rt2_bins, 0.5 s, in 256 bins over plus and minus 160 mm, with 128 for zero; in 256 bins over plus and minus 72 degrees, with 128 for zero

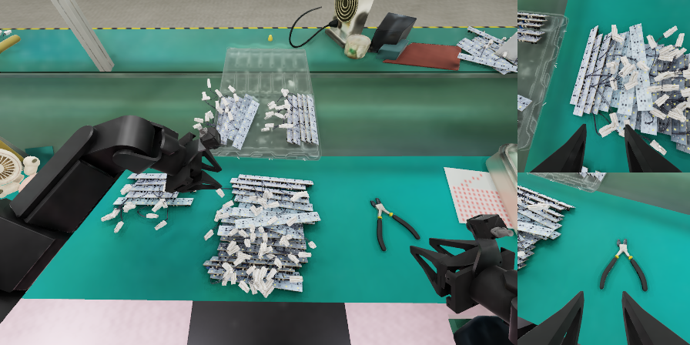R 306 -262 125, 67 24 -71, 34 -94 0, 38. L 447 122 128, 6 -63 -77, -100 -9 0, 38. Base. Camera 217 26 544, 50 1 -87, 1 -100 -1

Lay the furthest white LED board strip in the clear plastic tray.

0 128 128 128 128 128 128 157 128 128 128 128 128 128 158 149 127 128
